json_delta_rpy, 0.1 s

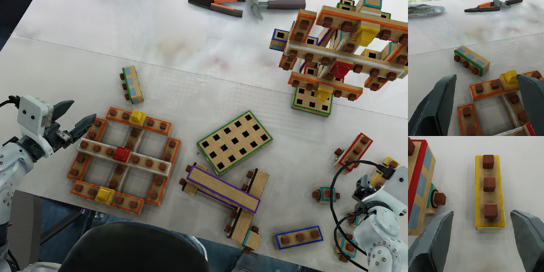R 316 -358 58, 69 -33 -64, -43 -90 0, 55. L 300 276 144, 90 -30 -31, -31 -95 1, 56. Camera 90 -33 687, 37 9 -92, 24 -97 0

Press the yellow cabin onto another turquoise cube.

{"right": {"position": {"x": -1.7, "y": -0.9, "z": -3.6}, "rotation": {"roll": 0.3, "pitch": 0.4, "yaw": 0.1}, "grip": 0.68}, "left": {"grip": 0.67}}
